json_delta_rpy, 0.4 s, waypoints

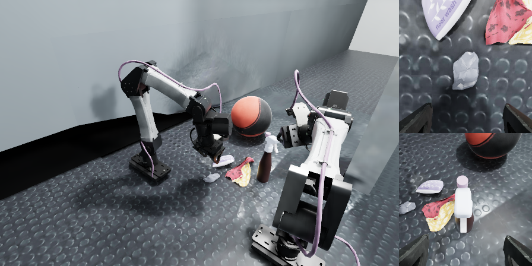R 215 -180 278, 47 64 -61, 81 -58 1, 63. L 120 66 120, 23 -6 -97, -9 -99 4, 60. Camera -457 -352 691, 65 54 -54, 64 -77 0

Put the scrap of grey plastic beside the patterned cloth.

{"right": {"rotation": {"roll": 0.1, "pitch": 0.0, "yaw": 0.1}}, "left": {"position": {"x": -1.4, "y": 9.5, "z": 2.8}, "rotation": {"roll": 2.1, "pitch": -0.2, "yaw": 0.5}}}
